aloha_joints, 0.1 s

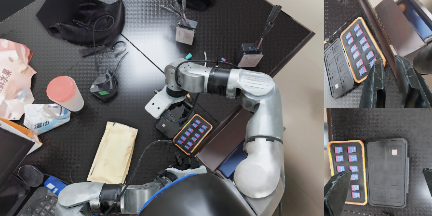R joints -72 -57 74 8 22 20 75, 261 -129 68, -24 27 -93, 96 23 -18, 82. L joints -66 25 -94 -43 -45 55 27, 120 -107 53, 16 -76 -64, -86 20 -46, 11. Camera 85 13 722, 30 -19 -93, -54 -84 0
[-1.148, 0.436, -1.641, -0.755, -0.783, 0.965, 0.463, 0.13, -1.249, -0.993, 1.283, 0.133, 0.391, 0.347, 1.313, 0.99]

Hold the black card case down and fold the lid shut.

[-1.149, 0.429, -1.627, -0.718, -0.784, 0.965, 0.459, 0.14, -1.249, -0.993, 1.283, 0.133, 0.391, 0.347, 1.313, 1.00]
